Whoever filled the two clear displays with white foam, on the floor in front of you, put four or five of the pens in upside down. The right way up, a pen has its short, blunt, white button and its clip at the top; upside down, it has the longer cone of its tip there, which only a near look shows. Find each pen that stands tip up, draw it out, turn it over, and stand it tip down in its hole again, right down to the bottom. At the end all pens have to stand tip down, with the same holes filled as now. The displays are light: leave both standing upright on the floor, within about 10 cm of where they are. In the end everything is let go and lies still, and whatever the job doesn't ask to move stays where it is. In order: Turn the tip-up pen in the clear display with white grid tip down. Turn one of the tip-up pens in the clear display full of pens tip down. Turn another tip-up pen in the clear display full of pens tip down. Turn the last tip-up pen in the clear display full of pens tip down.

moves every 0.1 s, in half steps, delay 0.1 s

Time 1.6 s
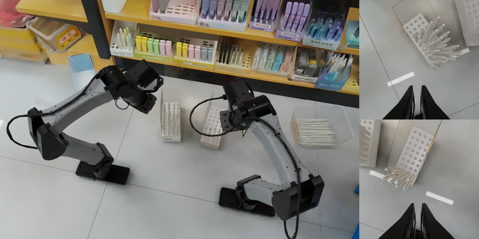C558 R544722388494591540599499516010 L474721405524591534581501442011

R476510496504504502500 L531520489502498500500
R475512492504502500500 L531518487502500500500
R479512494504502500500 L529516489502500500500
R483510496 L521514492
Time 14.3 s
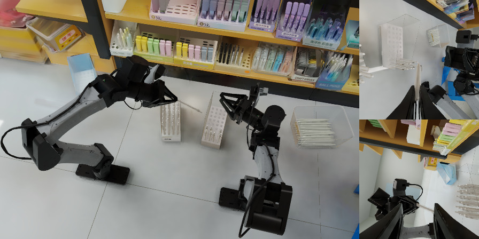C558 R534705404420494559506598519039 L497707402582554517557421478007

R460508464500472496500 L507452491504522439493
R466506479500484498500 L503456494504520437493
R473504489500490500500 L499462494505516447493
R479504496 L501456490507518449493
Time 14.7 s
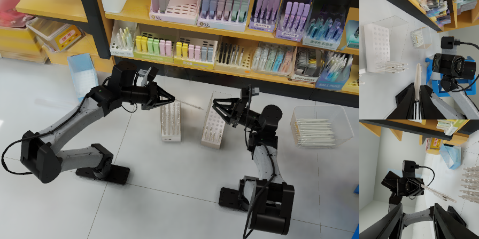C558 R528706398412495547505598520039 L495709404593535513537409481007

R486502501 L503448490509518449493
R486502503 L499458490509516453493
R490504505 L499458488510514459493
R495504507 L499454486512514461493
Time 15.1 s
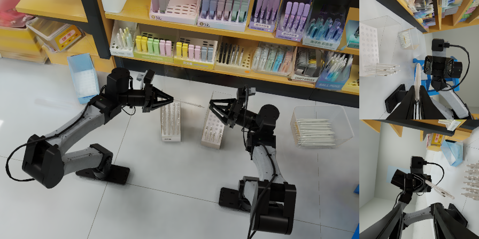C558 R526706398411495545504598520039 L495711405598519510521404484007

R497502506 L497456488512514461493
R498502504 L495464490510512459493
R498502502 L495466490511512465493
R498502502 L497460486513510473493
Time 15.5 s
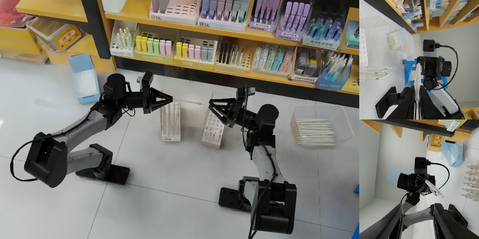C558 R526706398411495545504598520039 L494711406599506509507401486007

L496450482516510478493
L496454480517508484493
L496468482513508489493
L496474484511506491493
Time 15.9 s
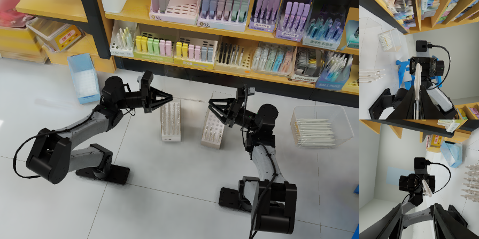C558 R526706399411495546505598520039 L494709406600499507500401485007

L496478484511506493493
L497482486509506493493
L497486490508504495493
L500494496
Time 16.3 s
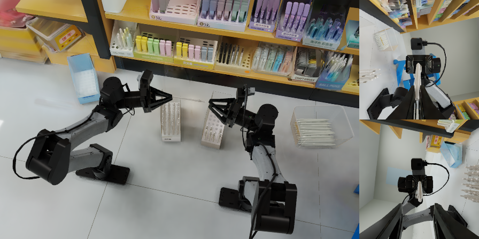C558 R526706399411495546505598520039 L494706405600495505496402481007

hold
hold
hold
hold
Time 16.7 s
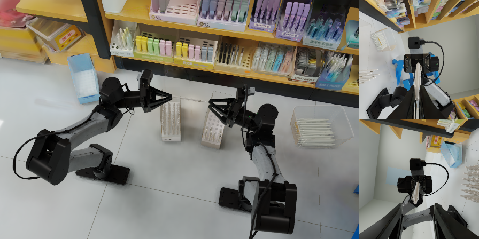C558 R526706399411495546505598520039 L494705404600494504495402479007

hold
R486496503
R477492506500498498500
R477490508
R481492514
R485500514
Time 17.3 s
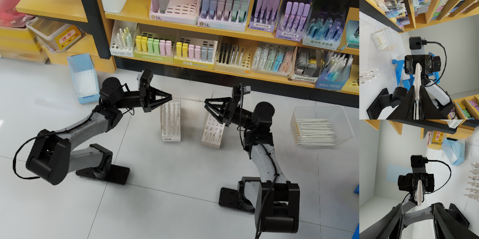C558 R522705398410495544505598521039 L494705404600494504495402479007

R485504514
R487502515
R487500515
R487500515
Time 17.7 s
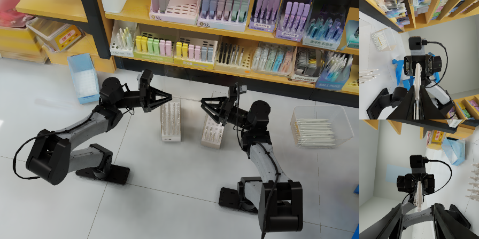C558 R519705399410496544505598520039 L494705404600494504495402479007

R491500513
R497500512
R501498510
R503496508500502500483
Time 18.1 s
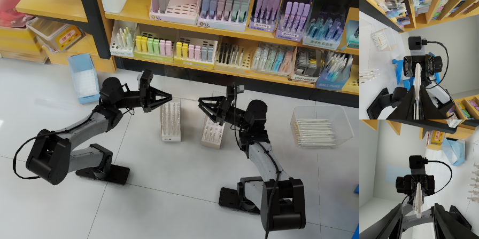C558 R517706400411496545505598520039 L494706404600494504495402480007

R505498506500500500483
R502498504500500500490
hold
hold
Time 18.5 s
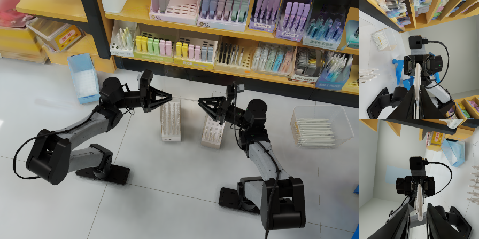C558 R517706400411496545505598519022 L494706404600495504496402480007

hold
R502498500500500500477
R502498500500500500477
R500496500502498500493
R502496500502500500493
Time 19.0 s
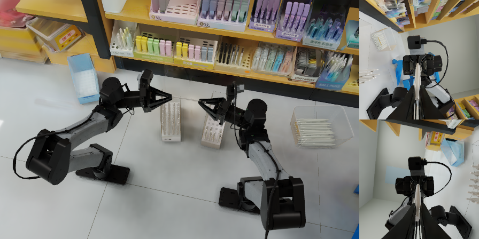C558 R517706400411496545505598519007 L494705404600494504495402479007

R502496500502500500493
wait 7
L500502500498500500517
L500500500498500500517
L500500500500500500514
R496502496 L500496500
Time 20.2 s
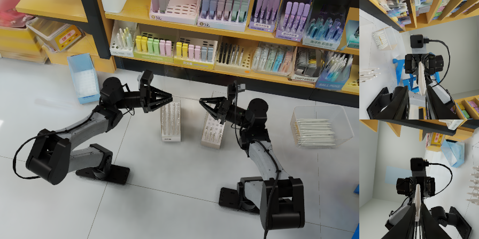C558 R518705401411496545506598520007 L494706404600495504496402481023

R496504496 L500494500
R496504498 L498494500
R498504498 L471494513502494498500
R498504498 L445494528502490498500
R498504498 L446494526502490498500
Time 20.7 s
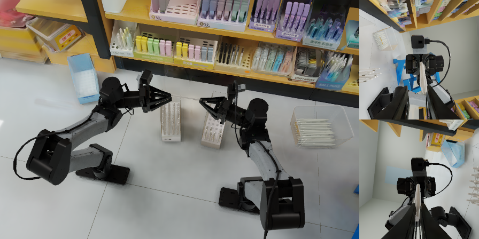C558 R518705401411496545506598520007 L492707406600495506497402481023

R511500493495500488493 L461488530502484496500
R527496487492504477493 L476484537502478496500
R538490482489506467493 L469482553501466494500
R544500481482506462493 L463480568501456492500
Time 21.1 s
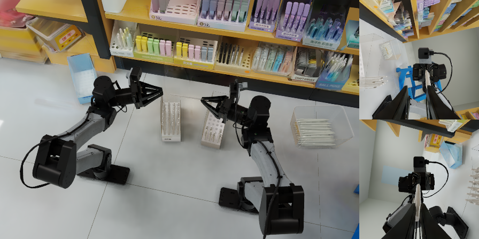C558 R520701400412500547512597523007 L485707412598495517498402481023

R542524478470504459493 L457480575501450492500
R542542474461504456493 L454480577501448492500
R539546468459504454493 L445480576501448492500
R537544464461506454493 L441482574501446492500
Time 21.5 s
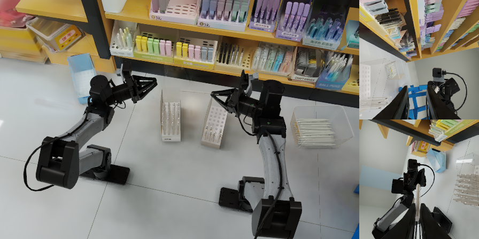C558 R528694399417518552533592520007 L479706423592493539501402481023

R534544462461508452493 L435480571501446490500
R534542462463510449493 L433482569501446490500
R533540467463510449493 L426482566501446490500
R531538469465510449493 L424482560501448492500
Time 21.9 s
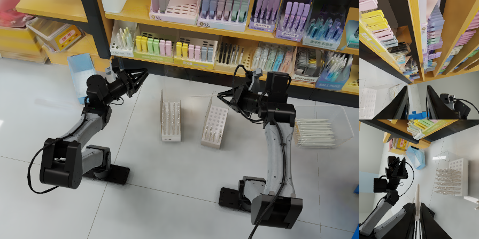C558 R533694397427542554555583509007 L470705434579492561504402482023

R521538472468508463493 L444482542501462492500
R521538474470510463493 L464484524503476494500
R522534478470512459493 L483486510504488496500
R518528482471512455493 L490486505504494496500
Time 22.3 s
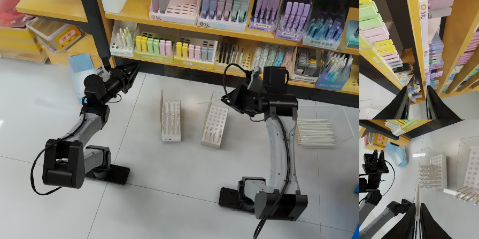C558 R535695394439560552571571500007 L463705440567491574505402483023

R521526486471514451493 L492486503504496496500
R521534486469520449493 L494486501504496496500
R521536488469522447493 L494488501
R519540490470524447493 L496488500
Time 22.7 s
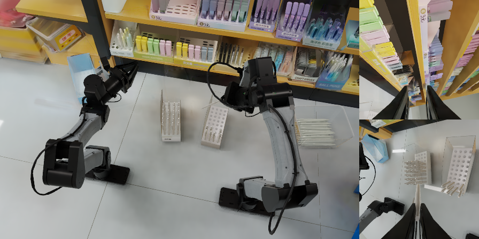C558 R534695393456576548585552496007 L462704441565490575505402483023

R521540492472526445493 L498490498
R519544494474528444493 L500494498
R520544496476530442493 L500496498
R524546496481528452493
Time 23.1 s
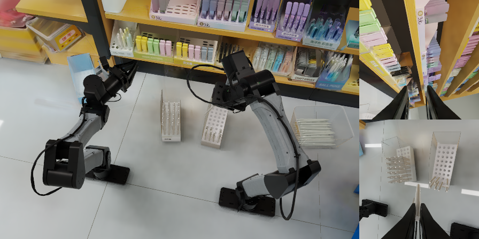C558 R531698393477588542595530489007 L462703441564488576504402482023

R527542493486526461493
R531536491489522469493
R527534491489518473493
R521540492487516475493
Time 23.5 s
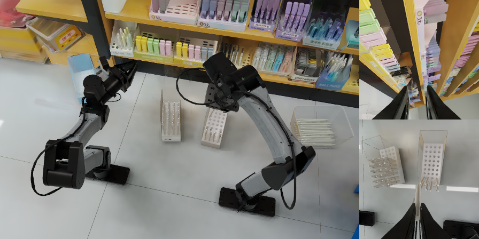C558 R531702394493591541597515482007 L462703441564488576503402482023

R517542492487514475493
R517542490487512475493
R519534490488510479493
R521528490490510483493
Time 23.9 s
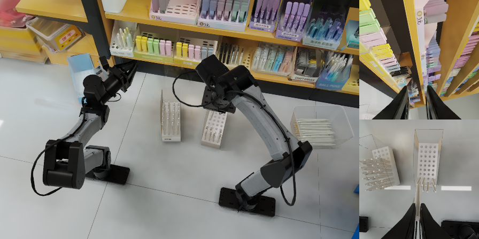C558 R531705394500592540597509479007 L462703441564488576504402482023

R521524490490510485493
R521522488490508485493
R519522488489508487493
R519522488489506487493
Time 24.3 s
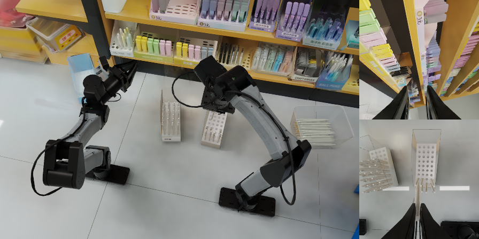C558 R531705394502592540597507478007 L462703441564488576504402482023

R517520490491506489493
R513514493493504493493
R508506495496502496493
hold
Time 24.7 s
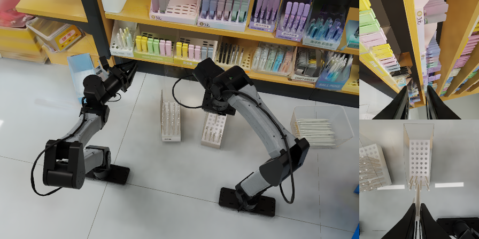C558 R533708393508593536597502475007 L462703441564488576504402482023

hold
hold
hold
hold
hold
R498498502
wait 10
R503502508500500498493
R507506511496498498493
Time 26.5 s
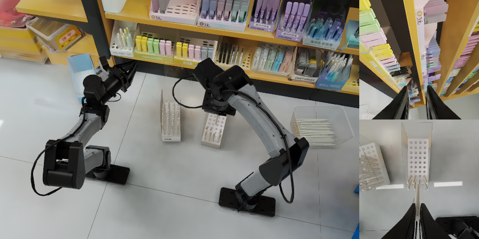C558 R533708393508593535597501475007 L462703441564488576504402482023

R505514514
R501520514
R497540508
R499564506
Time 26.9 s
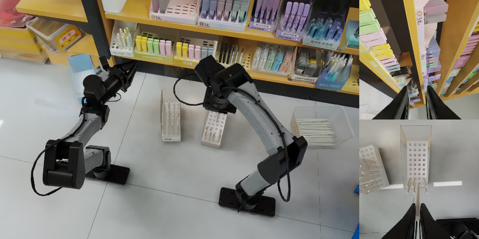C558 R534710395509594534597500475007 L462703441564488576504402482023

R500580504
R499570506
R497556508506500503493
R495534509507500505493
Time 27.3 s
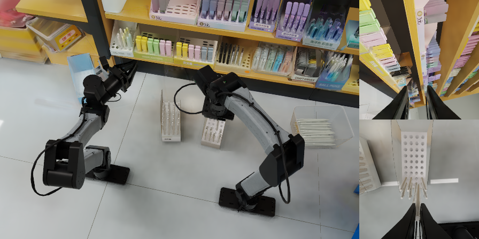C558 R535722396511595530597496475007 L462703441564488576504402482023

R499528506509500505493
R502526500511500507493
R506528495511498507493
R506524495511498505493
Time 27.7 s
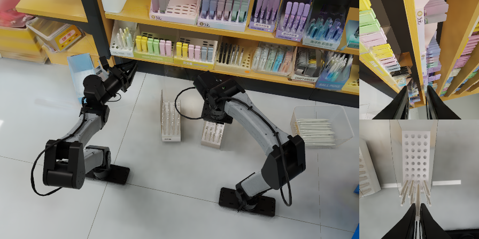C558 R535728396510594533597499475007 L462703441564488576504402482023

R504518500509500505493
R502518500507500505493
R504518498507500505493
R504520496506500503493
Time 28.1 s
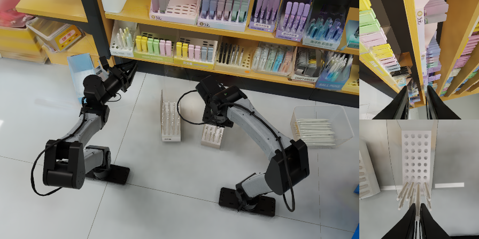C558 R535731396508593536597502475007 L462703441564488576504402482023

R503516494506498503493
R502510496
R502504496
hold
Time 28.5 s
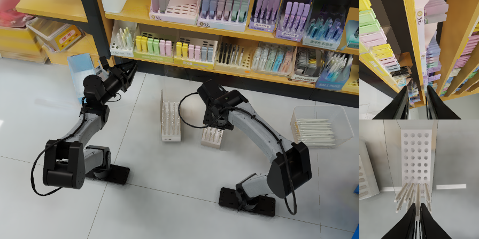C558 R536733396506592538597503475007 L462703441564488576504402482023

R501502494
R501502494
R502502496
hold
